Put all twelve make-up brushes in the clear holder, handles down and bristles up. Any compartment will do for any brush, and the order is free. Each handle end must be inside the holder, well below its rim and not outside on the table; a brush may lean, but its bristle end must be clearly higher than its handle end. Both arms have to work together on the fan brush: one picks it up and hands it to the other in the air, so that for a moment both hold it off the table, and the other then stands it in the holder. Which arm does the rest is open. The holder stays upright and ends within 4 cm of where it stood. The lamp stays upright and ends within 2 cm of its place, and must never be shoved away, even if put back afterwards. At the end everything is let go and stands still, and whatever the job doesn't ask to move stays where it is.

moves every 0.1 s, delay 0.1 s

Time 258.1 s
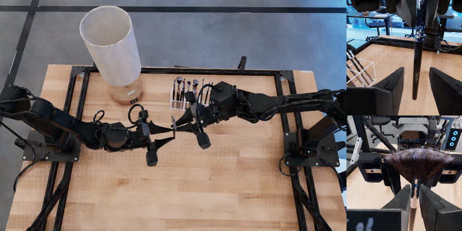C565 R500693328409535478477499597007 L500705328596516523524500403026

R509490502 L489491497
R509490502 L489492497
R510490502 L489491498
R510490502 L490491498
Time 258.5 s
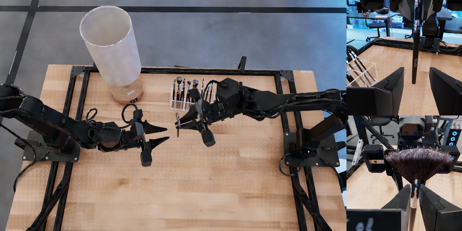C565 R504689329409535479477499597007 L496701327596516523524500403026

R506493501 L494495498
R501497501 L498499500
hold
hold
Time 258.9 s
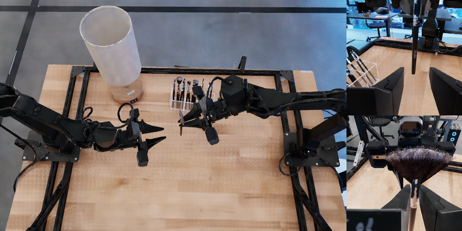C565 R505687330409534479477499597007 L494700327596516523524500403026

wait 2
R503504515498505499494
R511515551495520497494
R526530593491537494494
R545539617487549494494
